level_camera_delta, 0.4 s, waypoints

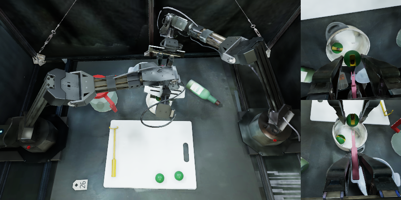R 44 687 468, -16 64 -75, -98 -18 6, 13. L 33 707 360, -15 98 12, -98 -16 10, 35. Camera 811, -1 90 44, 100 1 0

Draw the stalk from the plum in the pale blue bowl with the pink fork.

R499501498498499501487 L500500498500501500496
